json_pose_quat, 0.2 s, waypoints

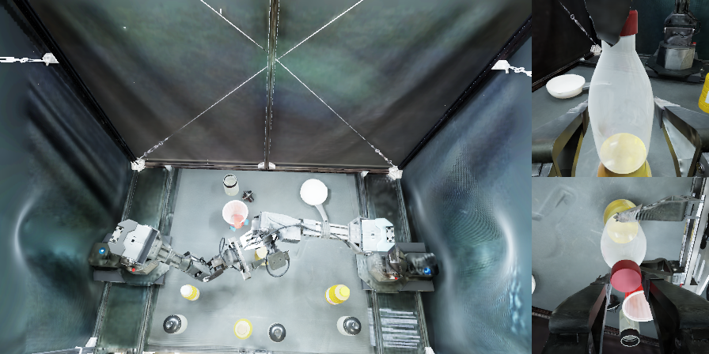R 33 2 242, 0 -2 -100, -42 91 -2, 27. L 27 -2 162, 42 -91 -1, -91 -42 0, 62. Camera -221 8 1250, 44 -1 -90, 3 -100 2
{"right": {"position": [0.033, 0.002, 0.242], "rotation": [0.004, 0.216, -0.976, 0.010], "gripper": 0.027}, "left": {"position": [0.027, -0.002, 0.162], "rotation": [0.377, 0.600, -0.382, 0.593], "gripper": 0.062}}

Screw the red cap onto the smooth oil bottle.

{"right": {"position": [0.032, 0.000, 0.236], "rotation": [0.002, 0.217, -0.976, 0.006], "gripper": 0.000}, "left": {"gripper": 0.043}}
